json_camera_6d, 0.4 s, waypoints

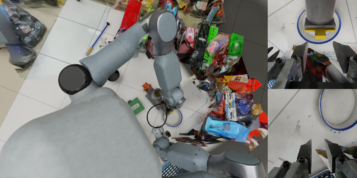R 227 316 1014, 29 2 96, 85 -46 -25, 22. L 267 151 970, 22 40 89, 74 -66 11, 41. Camera 1191, 0 -16 -99
{"right": {"position": [0.227, 0.316, 1.014], "rotation": [-0.433, -0.889, 0.148, 0.855, -0.457, -0.246], "gripper": 0.022}, "left": {"position": [0.267, 0.151, 0.970], "rotation": [-0.631, -0.638, 0.441, 0.745, -0.658, 0.115], "gripper": 0.041}}

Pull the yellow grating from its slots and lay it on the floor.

{"right": {"position": [0.227, 0.316, 1.014], "rotation": [-0.433, -0.889, 0.148, 0.855, -0.457, -0.246], "gripper": 0.023}, "left": {"position": [0.281, 0.172, 1.019], "rotation": [-0.629, -0.641, 0.441, 0.746, -0.656, 0.111], "gripper": 0.040}}
